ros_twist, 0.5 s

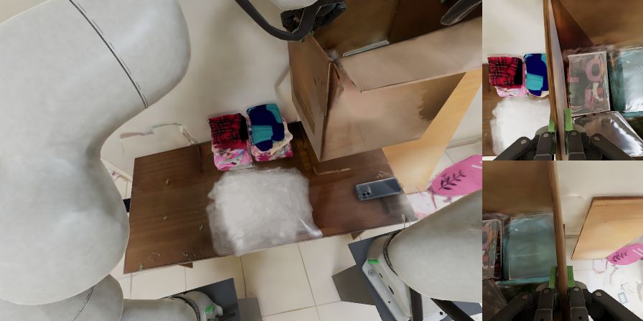R 469 -541 629, 45 -6 -89, -10 -99 2, 15. L 494 -212 628, 44 -3 -90, -10 -100 -1, 13. Camera -8 2 1003, 51 4 -86, -24 -95 -18

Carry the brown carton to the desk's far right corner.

right_twist: {linear: {x: -0.002, y: -0.027, z: -0.001}, angular: {x: 0.00, y: 0.00, z: -0.01}}
right_gripper: {position: 0.000}
left_twist: {linear: {x: -0.001, y: -0.029, z: -0.006}, angular: {x: 0.00, y: 0.01, z: -0.01}}
left_gripper: {position: 0.000}
